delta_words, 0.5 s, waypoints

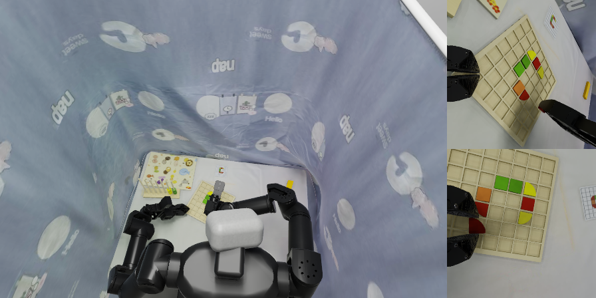R -22 1385 461, 7 97 25, 96 0 -29, 24. L -185 1423 479, 74 61 28, 35 1 -94, 0. Camera 1438, 1 85 52, 100 -1 0

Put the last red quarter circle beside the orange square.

R left 33 away 17 tipaway 5 ccw 28 close 24 L left 2 down 5 near 2 tipnear 1
